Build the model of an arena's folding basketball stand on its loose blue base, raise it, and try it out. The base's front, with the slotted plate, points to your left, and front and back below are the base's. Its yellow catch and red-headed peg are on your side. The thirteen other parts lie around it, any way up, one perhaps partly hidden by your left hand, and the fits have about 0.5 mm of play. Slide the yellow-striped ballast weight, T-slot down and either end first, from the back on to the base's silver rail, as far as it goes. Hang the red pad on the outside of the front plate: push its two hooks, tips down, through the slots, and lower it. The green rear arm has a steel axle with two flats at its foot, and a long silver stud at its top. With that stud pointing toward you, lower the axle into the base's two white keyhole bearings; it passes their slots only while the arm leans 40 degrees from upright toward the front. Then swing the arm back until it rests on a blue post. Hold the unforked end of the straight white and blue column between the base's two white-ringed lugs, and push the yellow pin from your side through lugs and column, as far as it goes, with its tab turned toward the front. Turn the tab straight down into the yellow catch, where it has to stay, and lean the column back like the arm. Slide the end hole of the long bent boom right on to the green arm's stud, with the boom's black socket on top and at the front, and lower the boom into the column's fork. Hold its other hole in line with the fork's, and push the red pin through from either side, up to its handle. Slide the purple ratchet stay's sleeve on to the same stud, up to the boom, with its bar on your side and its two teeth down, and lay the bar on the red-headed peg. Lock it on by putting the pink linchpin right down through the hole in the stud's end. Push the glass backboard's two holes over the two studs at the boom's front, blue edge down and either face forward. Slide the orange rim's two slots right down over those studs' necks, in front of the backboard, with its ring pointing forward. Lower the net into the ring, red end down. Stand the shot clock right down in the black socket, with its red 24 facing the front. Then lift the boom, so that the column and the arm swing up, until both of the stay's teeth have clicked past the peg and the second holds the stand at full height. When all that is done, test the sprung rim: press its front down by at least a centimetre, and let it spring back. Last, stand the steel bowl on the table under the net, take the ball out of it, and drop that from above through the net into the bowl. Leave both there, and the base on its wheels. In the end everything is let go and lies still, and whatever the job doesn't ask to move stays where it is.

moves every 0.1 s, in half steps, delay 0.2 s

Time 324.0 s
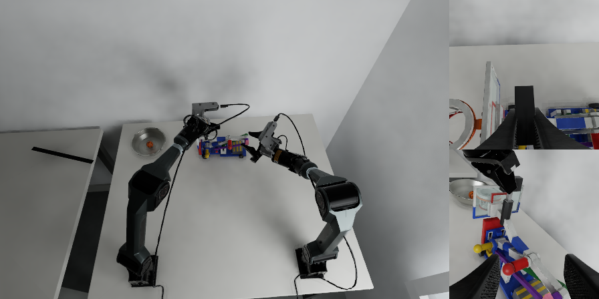C555 R519707407425528561555473579056 L477710426503576565600495501014

L500504500
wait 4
L500502500500500500520
L500500500500500500520
L500500500500500500516
hold
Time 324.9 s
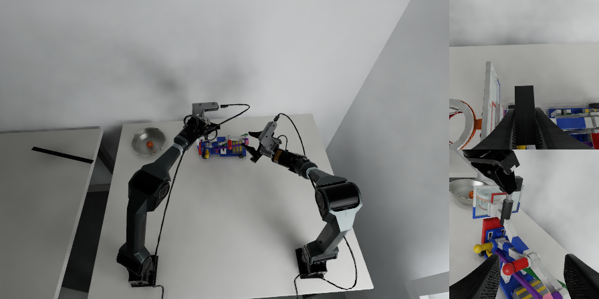C555 R519707407425528561555473579056 L477711426503576565600495501031

hold
hold
R511508485497504497500 L499484486500500500507
R520514469493508496500 L499468472500500500507
R530526455488514492500 L498466458499510513500
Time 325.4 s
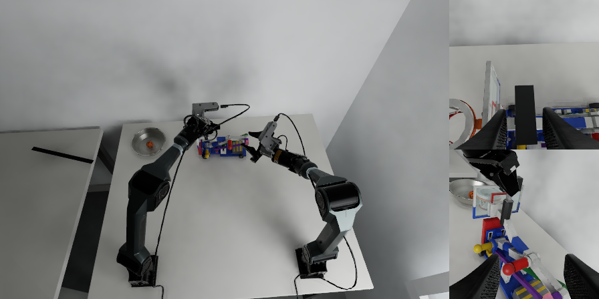C555 R519707407425528561555473579056 L477711425503576565600495501035

R538536448485518492500 L497468449500518524500
R537538453484518494500 L498484452499532540500
R532538456484514494500 L495502458498540550500
R525536463487510494500 L492512464497546557500
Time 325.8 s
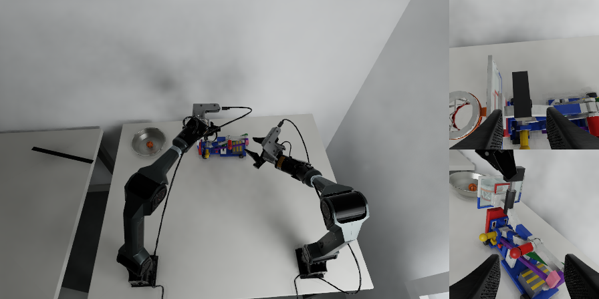C555 R524709399431533565560475576056 L478706419502576565600504493039

R522534466488510495500 L493516466496546558500
R513530477490506496500 L493514466496546558500
R508524488493504496500 L491512468496546558500
R503520494494502497500 L491510471497548560500
